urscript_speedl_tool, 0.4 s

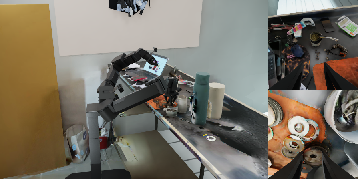R 263 728 1700, 1 100 1, 61 0 -79, 36. L 189 532 2094, 76 64 11, 14 1 -99, 40. Base. Camera 756, 0 34 94, 100 0 0

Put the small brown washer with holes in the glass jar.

speedl(in_tool([-0.010, -0.002, -0.052, 0.00, -0.04, -0.01]), a=5) # right
rq_move(180) # right
speedl(in_tool([0.000, 0.000, 0.000, 0.00, 0.00, 0.00]), a=5) # left
rq_move(154) # left
set_base([0.000, 0.000, 0.003])
